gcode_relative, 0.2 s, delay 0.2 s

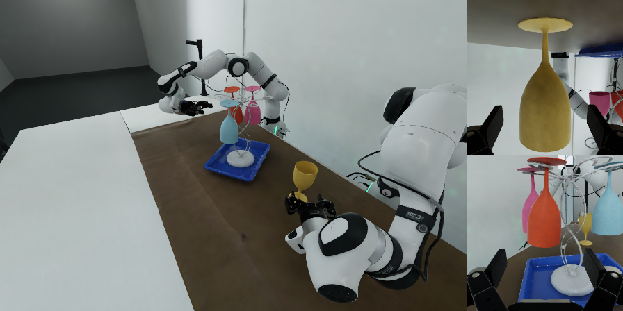R 529 -352 216, -52 84 11, 84 53 -7, 87. L 467 295 102, -64 -74 -21, 76 -65 0, 87. Camera 936 569 616, -43 -69 -58, -85 53 -1

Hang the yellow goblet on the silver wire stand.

T1 G91 G1 X0.0 Y0.0 Z0.0 A0.0 B0.0 C0.0 S87.6
T2 G91 G1 X-14.2 Y-17.1 Z-4.1 A0.0 B0.0 C0.0 S87.6
